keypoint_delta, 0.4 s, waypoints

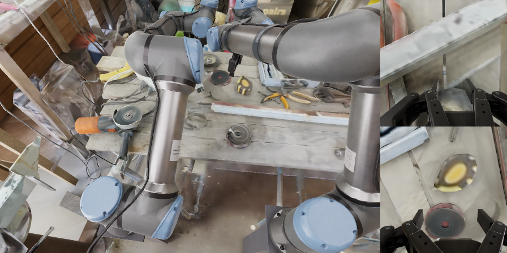R 173 678 756, 0 100 0, -45 0 -89, 87. L -3 748 939, -21 98 4, 16 -1 99, 47. Camera 765, -5 83 55, 100 6 0

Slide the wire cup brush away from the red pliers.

R505498498511499502490501504 L536500498523505491525505500
